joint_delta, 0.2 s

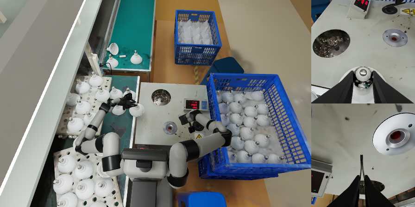R joints -61 56 -84 -90 -104 -32 -1, 425 -243 123, 30 17 -94, -47 88 1, 7. L joints -12 48 -15 -105 19 9 -63, 496 131 205, 19 -85 -49, -98 -20 -4, 25. Camera -165 -33 1354, 51 1 -86, 5 -100 2

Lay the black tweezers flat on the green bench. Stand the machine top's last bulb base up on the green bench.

R500500500500500500500493 L522630490483583412495489
